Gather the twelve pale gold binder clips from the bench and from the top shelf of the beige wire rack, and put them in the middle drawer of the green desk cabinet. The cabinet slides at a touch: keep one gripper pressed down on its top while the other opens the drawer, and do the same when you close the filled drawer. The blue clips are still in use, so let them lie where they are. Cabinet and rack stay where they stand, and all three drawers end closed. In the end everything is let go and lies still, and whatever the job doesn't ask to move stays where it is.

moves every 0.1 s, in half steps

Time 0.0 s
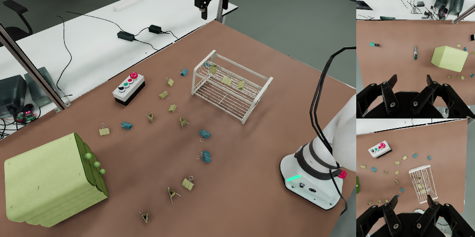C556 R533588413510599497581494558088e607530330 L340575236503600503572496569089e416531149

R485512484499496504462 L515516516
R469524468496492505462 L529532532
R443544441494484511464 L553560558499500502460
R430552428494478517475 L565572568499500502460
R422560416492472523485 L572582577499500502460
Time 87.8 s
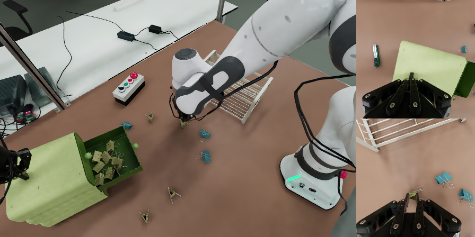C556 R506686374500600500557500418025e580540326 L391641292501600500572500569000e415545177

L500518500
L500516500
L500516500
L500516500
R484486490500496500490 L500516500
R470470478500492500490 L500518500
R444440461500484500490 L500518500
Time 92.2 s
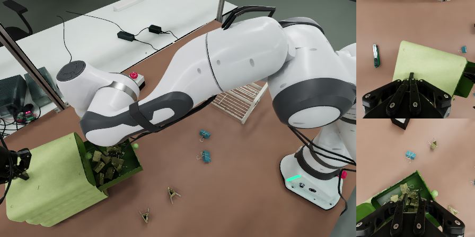C556 R443663330500600500600500498036e557560317 L391641292501600500572500569000e415545177

R503472503 L500518500
R504450508500502500500 L500518500
R525440543500520500508 L500520500
R543448575501536498508 L500520500
R559484602500548500506 L500520500
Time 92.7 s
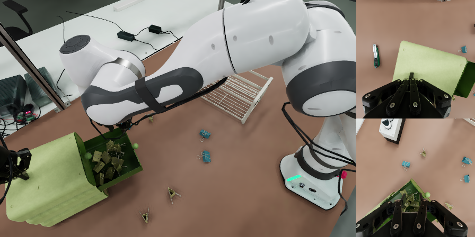C556 R448652341500600500598500479045e562554319 L391641292501600500572500569000e415545177

R558504604500556500500 L500518500
R557524600502558501500 L500518500
R554528596500558500500 L500518500
R552538591500558500500 L500518500
R551550593500558500500 L500518500
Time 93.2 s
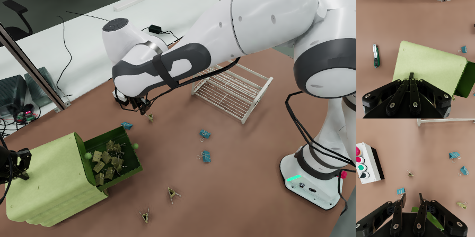C556 R463659367501600499572499431044e567550324 L391641292501600500572500569000e415545177

R538566576502548501500 L500518500
R528574559502540501500 L500518500
R514574533502526501500 L500516500
R508566520500514500500 L500516500
R500548506500506500500 L500516500
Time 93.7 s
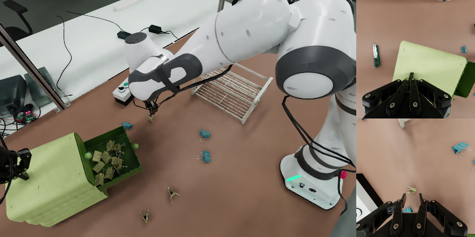C556 R470677378501600500552499414044e564554327 L391641292501600500572500569000e415545177

R497538503 L500518500
R494518500 L500518500
R496504501 L500518500
R497496501 L500518500
L500518500
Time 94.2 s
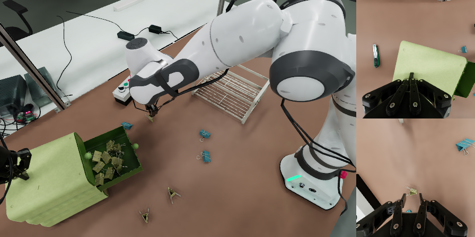C556 R469680379500600500551500414044e562556328 L391641292501600500572500569000e415545177

L500518500
L500518500
L500518500
L500518500
R500512500500504500500 L500518500
R500526500500508500500 L500518500
R500534500500506500500 L500518500
R497532501 L500520500
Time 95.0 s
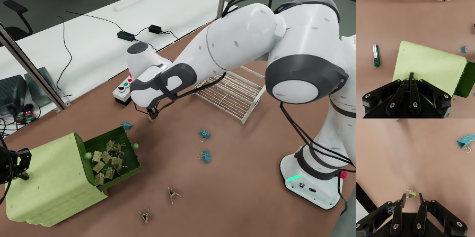C556 R470685378501600500548499412044e560558328 L391641292501600500572500569000e415545177

R497520501 L500520500
R497514503 L500520500
R497508501501500503460 L500518500
R497504501501500503460 L500518500
R500500500500500500460 L500518500
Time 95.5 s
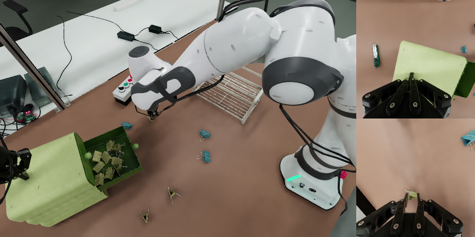C556 R469687378500600500548500412027e560559328 L391641292501600500572500569000e415545177

R500500500500500500469 L500518500
R500500500500500500478 L500518500
R499500502500500500478 L500518500
R500500500500500500478 L500518500
L500516500
L500516500
L500516500
L500518500
R497482484 L500518500
R493464468 L500518500
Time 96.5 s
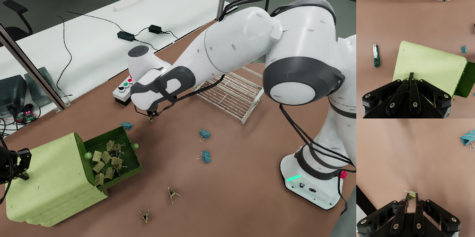C556 R469685377500600500548500413022e560558327 L391641292501600500572500569000e415545177

R490434441 L500518500
R487418429 L500518500
R486408421 L500518500
R485404418 L500518500
R485404418 L500518500
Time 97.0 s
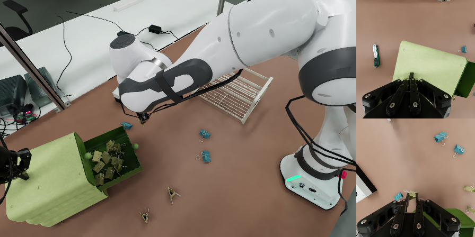C556 R464663356500600499549500413022e568549319 L391641292501600500572500569000e415545177

R483404417 L500518500
R483406417 L500518500
R481408417 L500518500
R478424407 L500518500
R476438397 L500518500
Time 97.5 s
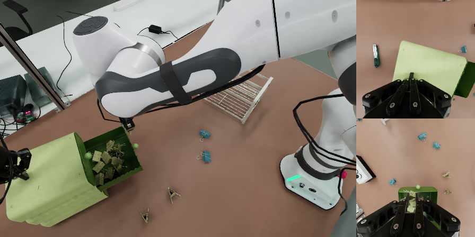C556 R458640332500600499549499413022e574544313 L391641292501600500572500569000e415545177

R479514411 L500518500
R482578432 L500518500
R488614470 L500518500
R488596485 L500520500
R499556497 L500520500
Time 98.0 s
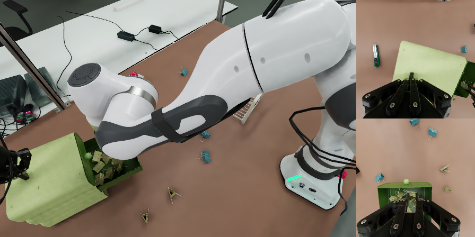C556 R455658319501600500548500412022e568549308 L391641292501600500572500569000e415545177

R499544502 L500520500
R497536501 L500518500
R497528501 L500518500
R498518499 L500518500
R498514499 L500518500
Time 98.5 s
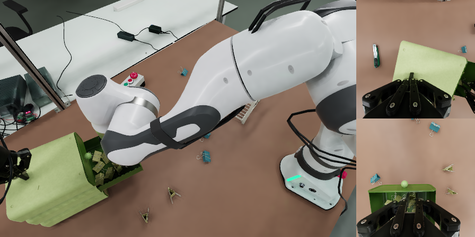C556 R456665319500600500548500412022e566551308 L391641292501600500572500569000e415545177

R497510501 L500518500
R497504501 L500518500
L500518500
L500518500
L500516500
L500516500
L500516500
L500516500
L500518500
R500498500500498500514 L500518500
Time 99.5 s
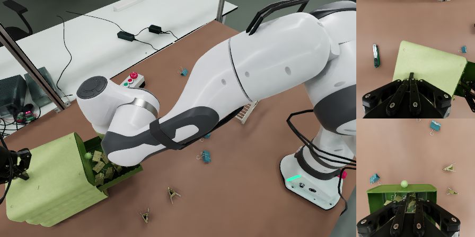C556 R455666319500600500548500413022e566551308 L391641292501600500572500569000e415545177

R500498500500498500511 L500518500
R502496501500500500511 L500518500
R502494501 L500518500
R505468498 L500518500
R510444495 L500518500
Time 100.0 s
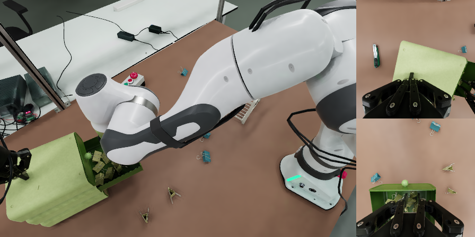C556 R455662319500600500549500413033e568549308 L391641292501600500572500569000e415545177

R547428470501494498513 L500518500
R580432448501490498513 L500518500
R611466428502486501511 L500518500
R618490426501486503500 L500520500
R617532430502486501500 L500520500
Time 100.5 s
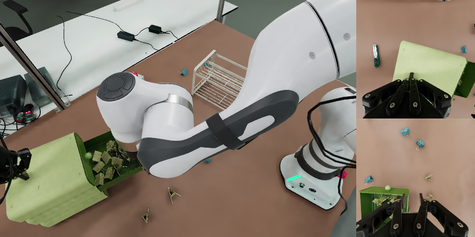C556 R478652304501600500558499418046e586536308 L391641292501600500572500569000e415545177

R608552431502486501500 L500520500
R578580450502488501500 L500518500
R555596465499490502500 L500518500
R526594488 L500518500
R510584491 L500518500
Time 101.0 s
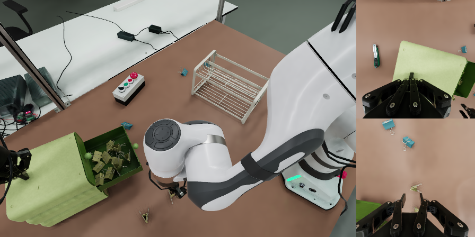C556 R494672294500600500564500423046e590535306 L391641292501600500572500569000e415545177

R499558497 L500518500
R499544497 L500518500
R500518500 L500518500
R500504500 L500516500
L500516500
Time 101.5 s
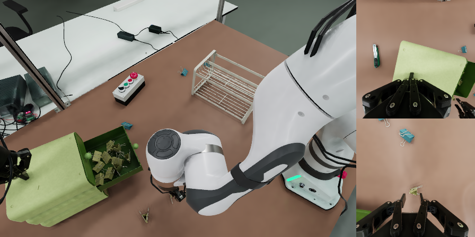C556 R494680293500600500564500423046e585537304 L391641292501600500572500569000e415545177

L500516500
L500518500
L500518500
L500518500
L500518500
R504512501500506500500 L500518500
R507524505500512500500 L500518500
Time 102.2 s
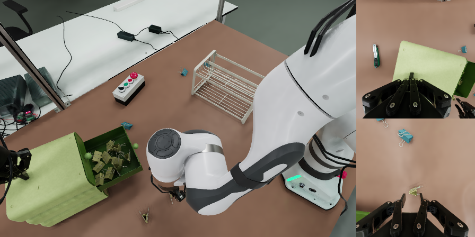C556 R495681293501600500562499422046e584538304 L391641292501600500572500569000e415545177

R503532503502508501500 L500518500
R497532501 L500518500
R496522499 L500518500
R498514499 L500518500
R498506499499500502460 L500518500
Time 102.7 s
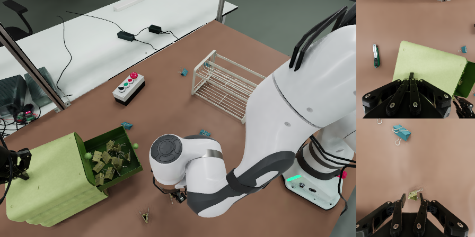C556 R495686294500600501560500420045e581540303 L391641292501600500572500569000e415545177

R498504499499500502460 L500518500
R497502501500500500460 L500518500
R497502501500500500467 L500518500
R498502499500500500475 L500518500
R500502500500500500475 L500518500
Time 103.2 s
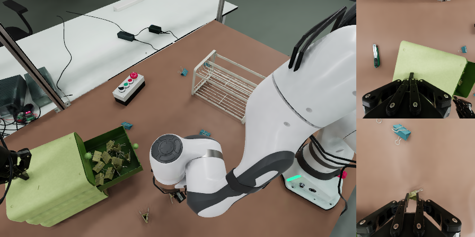C556 R495686294500600500560500420026e582539303 L391641292501600500572500569000e415545177

R498502499500500500475 L500518500
L500518500
L500518500
L500518500
L500520500
R500476500 L500520500
R500450500 L500520500
R497404503 L500518500
R495380509 L500518500
R479370516501496498490 L500518500
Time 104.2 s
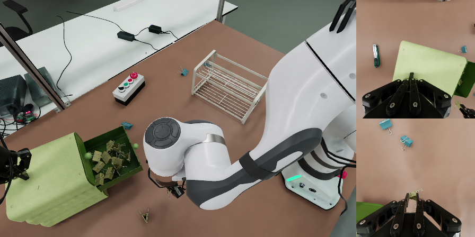C556 R493667294500600499561500421026e590534306 L391641292501600500572500569000e415545177

R466372524503494499490 L500518500
R440388538503492499490 L500518500
R423402547501492498490 L500518500
R401434556501492498490 L500516500
R387458559501492498490 L500516500
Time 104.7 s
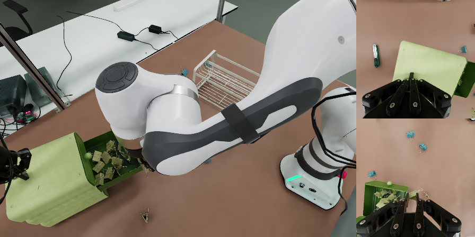C556 R474643305500600500566500425026e588535309 L391641292501600500572500569000e415545177

R385502558501494498490 L500516500
R390528556499494497490 L500516500
R424560538 L500516500
R454572522500496500490 L500516500
R486562503 L500516500
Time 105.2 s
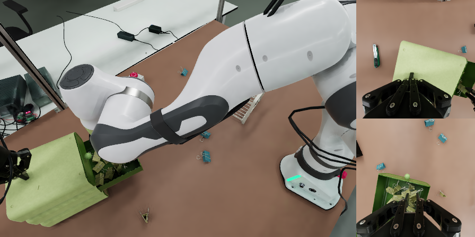C556 R454656316501600500569500428026e568549309 L391641292501600500572500569000e415545177

R493546502 L500516500
R499528502 L500518500
R499520502 L500518500
R499514502 L500518500
R500510500 L500518500
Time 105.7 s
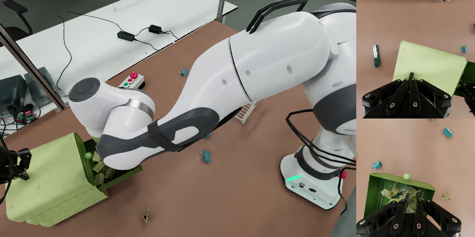C556 R453664316501600500570500428026e565552308 L391641292501600500572500569000e415545177

L500518500
L500518500
R499494502 L500518500
R499494502 L500518500
R502496501 L500518500
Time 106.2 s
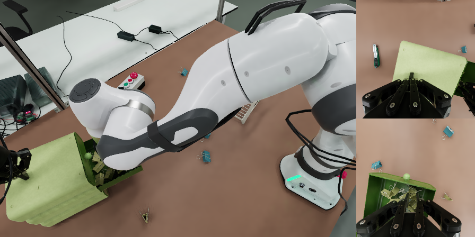C556 R453664316500600500570500428026e565552308 L391641292501600500572500569000e415545177

L500518500
L500518500
L500518500
L500518500
L500518500
L500516500
R500498500500500500514 L500516500
